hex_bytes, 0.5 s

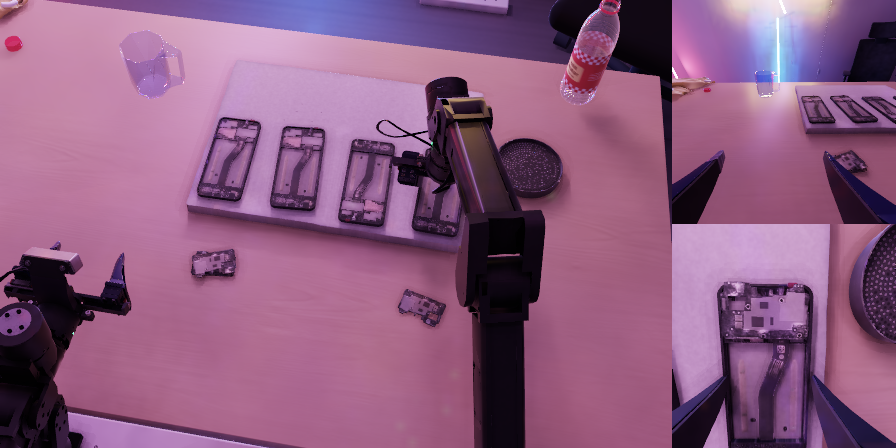R 173 1031 726, 6 96 26, 98 0 -21, 74. L -351 935 542, 17 12 98, 98 2 -17, 88. Camera 1066, 0 84 54, 100 0 0

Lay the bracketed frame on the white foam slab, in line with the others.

8018007E38048127F000E800800800800800800000
